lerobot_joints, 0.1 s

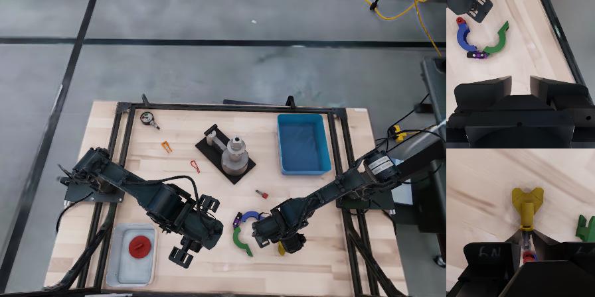R joints 27 107 64 -44 -7 -90, -161 -169 28, -14 -1 -99, -44 90 5, 16. L joints -26 110 116 -75 -1 176, -205 68 244, -16 -32 -93, -91 41 2, 22. Camera -297 23 1031, 42 1 -91, 3 -100 1
{"right_j1.pos": 27.0, "right_j2.pos": 106.7, "right_j3.pos": 64.1, "right_j4.pos": -44.1, "right_j5.pos": -7.4, "right_j6.pos": -90.4, "right_grip.pos": 20, "left_j1.pos": -26.4, "left_j2.pos": 110.2, "left_j3.pos": 116.2, "left_j4.pos": -74.7, "left_j5.pos": -0.8, "left_j6.pos": 176.2, "left_grip.pos": 27}

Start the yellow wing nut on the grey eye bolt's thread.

{"right_j1.pos": 26.5, "right_j2.pos": 107.7, "right_j3.pos": 64.7, "right_j4.pos": -45.0, "right_j5.pos": -6.7, "right_j6.pos": -92.6, "right_grip.pos": 0, "left_j1.pos": -26.4, "left_j2.pos": 110.2, "left_j3.pos": 116.2, "left_j4.pos": -74.7, "left_j5.pos": -0.8, "left_j6.pos": 176.2, "left_grip.pos": 28}
